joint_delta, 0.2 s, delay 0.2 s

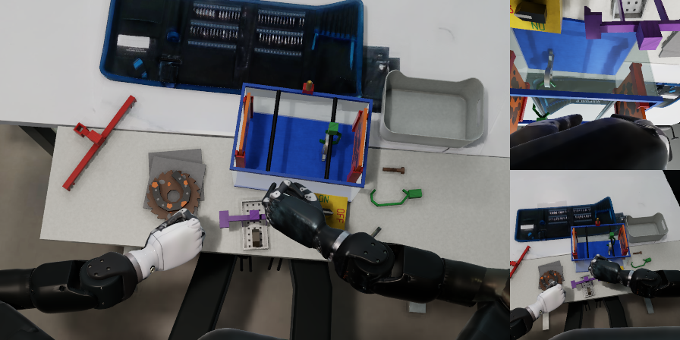R joints -63 -39 72 -30 -81 -3 27, 407 7 184, 69 19 -70, -25 97 2, 30, tips -33 87 168, -36 139 179, -33 94 115, -52 95 112, -70 99 108. L joints -27 62 -55 -49 89 -8 -35, 322 189 87, 63 18 -76, 23 -97 -4, 32, tips 3 90 164, 5 144 178, 14 99 111, 32 102 111, 50 107 111. Camera 145 10 1279, 25 5 -97, 20 -98 0

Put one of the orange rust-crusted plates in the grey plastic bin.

R494421478572502491377499t500500500i500499500 L442391446504463497413506t500501500i500500500
